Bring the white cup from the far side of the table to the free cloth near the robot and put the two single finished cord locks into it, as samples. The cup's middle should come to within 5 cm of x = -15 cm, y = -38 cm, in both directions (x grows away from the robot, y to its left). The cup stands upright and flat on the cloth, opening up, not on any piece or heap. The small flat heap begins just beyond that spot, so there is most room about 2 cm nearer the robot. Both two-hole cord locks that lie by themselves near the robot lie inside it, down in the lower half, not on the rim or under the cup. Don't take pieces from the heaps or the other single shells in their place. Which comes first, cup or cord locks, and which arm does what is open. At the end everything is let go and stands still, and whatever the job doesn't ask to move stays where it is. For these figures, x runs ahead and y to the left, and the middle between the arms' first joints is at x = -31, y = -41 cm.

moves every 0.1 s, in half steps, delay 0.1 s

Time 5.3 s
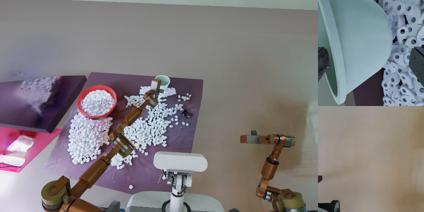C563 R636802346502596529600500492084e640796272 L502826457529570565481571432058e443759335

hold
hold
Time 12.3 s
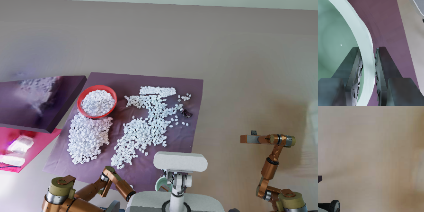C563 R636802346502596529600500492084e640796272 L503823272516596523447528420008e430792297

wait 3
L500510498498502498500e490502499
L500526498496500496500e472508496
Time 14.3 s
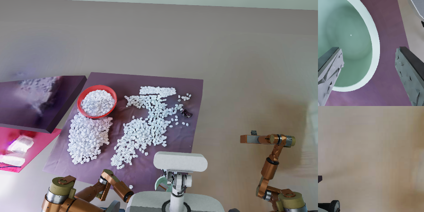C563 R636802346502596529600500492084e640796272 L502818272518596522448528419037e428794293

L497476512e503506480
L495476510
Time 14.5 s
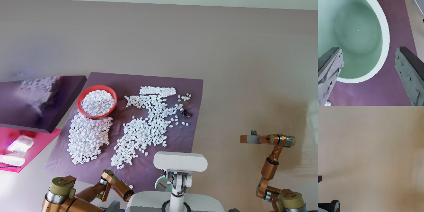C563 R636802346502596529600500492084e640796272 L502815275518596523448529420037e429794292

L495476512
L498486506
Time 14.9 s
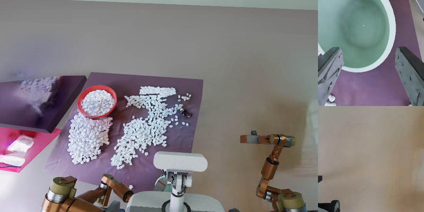C563 R636802346502596529600500492084e640796272 L501811276518596522448529420037e429796287

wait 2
L499504510498496502500e498500502
L497514538496488504500e491498511
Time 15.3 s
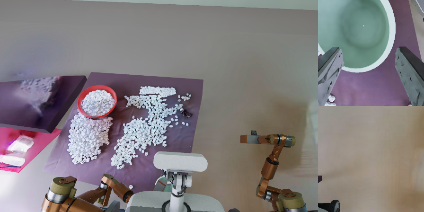C563 R636802346502596529600500492084e640796272 L501812276518596522448528419037e429796287

L493526573494476506500e481498519
L485536605493464509500e474496528
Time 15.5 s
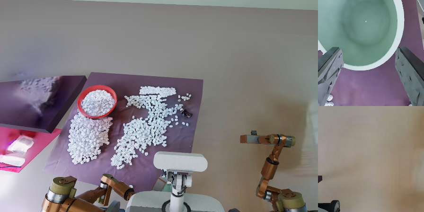C563 R636802346502596529600500492084e640796272 L501813281515597521452526416037e428796288

L474542626489456509500e468494532
L461544639487452509500e464494534
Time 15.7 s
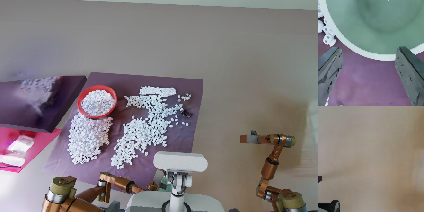C563 R636802346502596529600500492084e640796272 L499818294509598519465521409037e425795291

L451544640484450507500e464492534
L445540634482450503500e464492532
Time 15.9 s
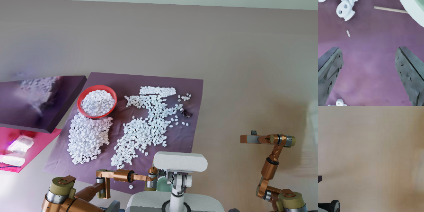C563 R636802346502596529600500492084e640796272 L494823309502599515482515403037e421795295

L442532620482454501500e468492528
L447524600484460499500e474494524
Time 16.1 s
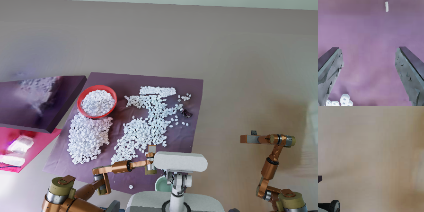C563 R636802346502596529600500492084e640796272 L488827323499600508500508400037e417794298

L459518573488468497500e479494517
L475512542492480499500e487496509
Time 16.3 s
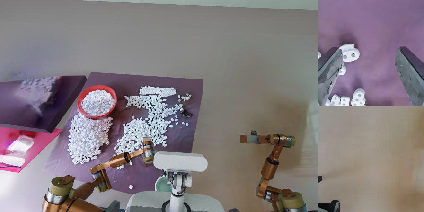C563 R636802346502596529600500492084e640796272 L483829333499600502514502401037e414793300

L489504515496494500500e496498504
hold
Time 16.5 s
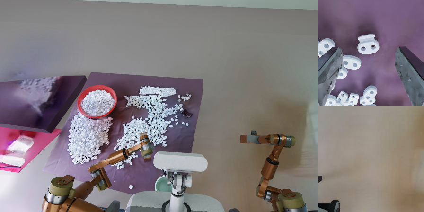C563 R636802346502596529600500492084e640796272 L480830336499600500520500402037e413793301

hold
hold
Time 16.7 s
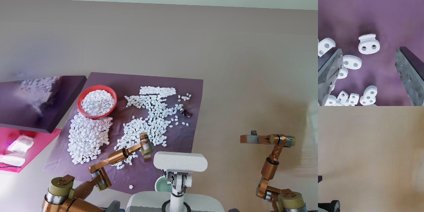C563 R636802346502596529600500492084e640796272 L480830336499600499521500402037e413793301

hold
L502518500500496500500e497504492
L502550502500490500500e493510478
L498554504500490500500e492510476
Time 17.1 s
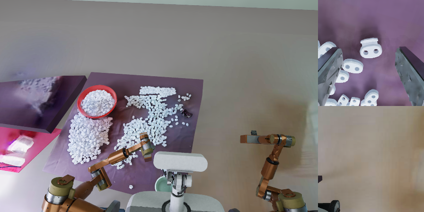C563 R636802346502596529600500492084e640796272 L480833337500600500522500403037e413793301

L498526500e495506486
L500506498
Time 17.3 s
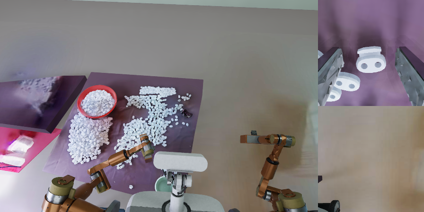C563 R636802346502596529600500492084e640796272 L480838337499600499525499403037e412794298

hold
hold
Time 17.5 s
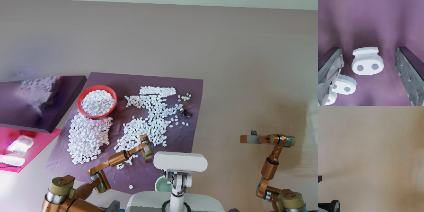C563 R636802346502596529600500492084e640796272 L480839336499600499525499403037e412794298

hold
L500500500500500500476
L500500500500500500476
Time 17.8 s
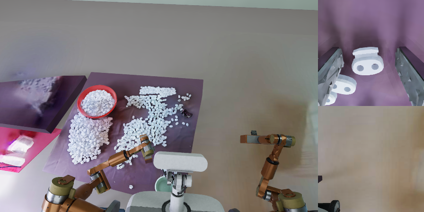C563 R636802346502596529600500492084e640796272 L480839336499600499525499403029e412794298

L500500500500500500492
L500500500500500500492
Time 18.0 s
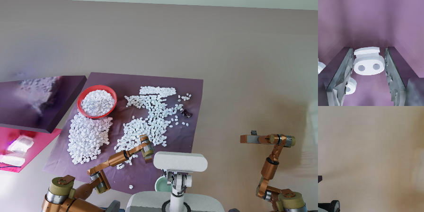C563 R636802346502596529600500492084e640796272 L480839336499600499525499403021e412794298

L500500500500500500492
L500488500
L500476500
L500472500
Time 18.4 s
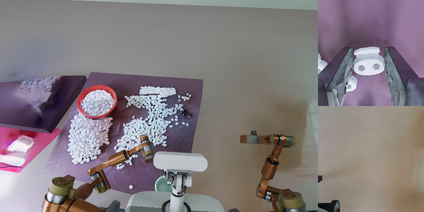C563 R636802346502596529600500492084e640796272 L480837337499600499525500403021e412794298

L500472500
L500480502
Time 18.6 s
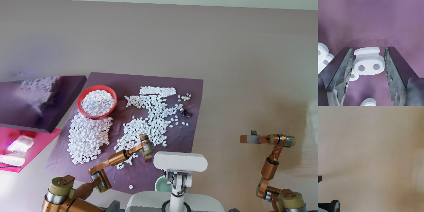C563 R636802346502596529600500492084e640796272 L480834337499600500525500403021e413794299

L500492502
hold
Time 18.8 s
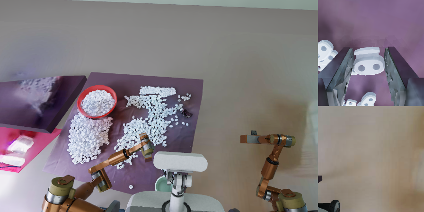C563 R636802346502596529600500492084e640796272 L480833337499600500525500403021e414794300

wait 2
L522492476500504500490e514500497
L573474415498512500490e551500491
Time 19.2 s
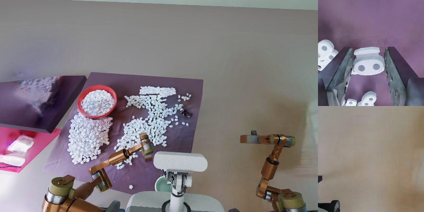C563 R636802346502596529600500492084e640796272 L480833337499600500525500403021e414794300

L618448346496520498490e593496480
L629428305496528498490e618490470
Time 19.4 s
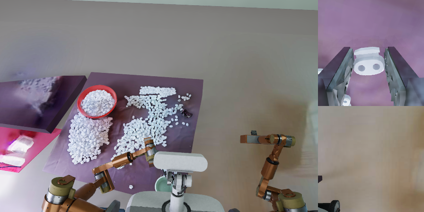C563 R636802346502596529600500492084e640796272 L486830329498600499522499403021e418794299

L611418304500530500490e622482466
L577426336504526500490e604480467
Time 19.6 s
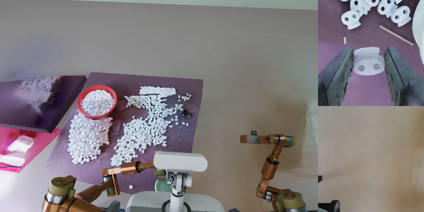C563 R636802346502596529600500492084e640796272 L504820303499600497510498401021e434792295

L541452397504518498490e563484478
L513480461502506498490e523494490
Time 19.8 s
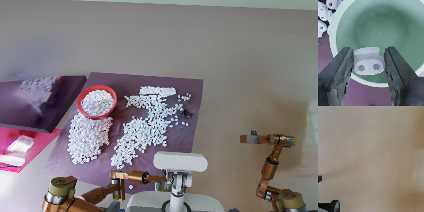C563 R636802346502596529600500492084e640796272 L511813286499600499501499400021e444790292

L502496496
hold
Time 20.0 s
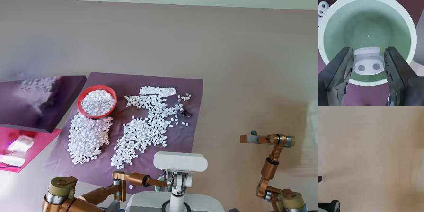C563 R636802346502596529600500492084e640796272 L512811284500600499499499400021e446790291

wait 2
L502528502e487508489
L503592510e456528465
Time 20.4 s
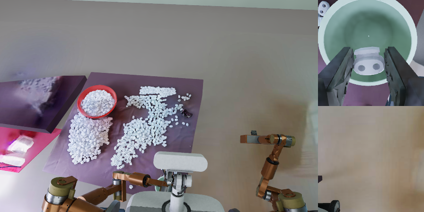C563 R636802346502596529600500492084e640796272 L512812284500600500500500400021e445790290

L493638515e432540446
L485616509e443530456
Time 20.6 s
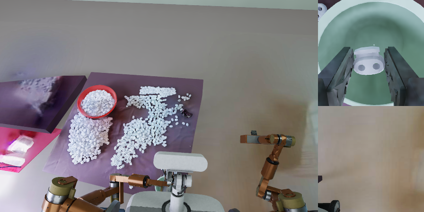C563 R636802346502596529600500492084e640796272 L513824286501600500500500400021e440793287

L488552501e475512480
L494510500
